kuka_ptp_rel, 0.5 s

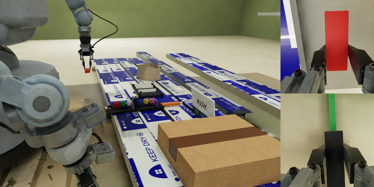R joints 97 -50 -166 91 17 -41 -16, 278 -315 22, 25 13 -96, 47 -88 0, 22. L joints -6 14 105 -89 -6 -16 25, 68 554 142, 4 -20 -98, -98 -20 0, 28. Camera 379 -722 448, 1 94 -34, 100 -1 0

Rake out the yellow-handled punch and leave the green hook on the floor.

R: PTP_REL {A1 -12.71, A2 -0.77, A3 7.87, A4 3.93, A5 -4.60, A6 4.74, A7 -1.97}
R: GRIP(0.0)
L: GRIP(14.9)
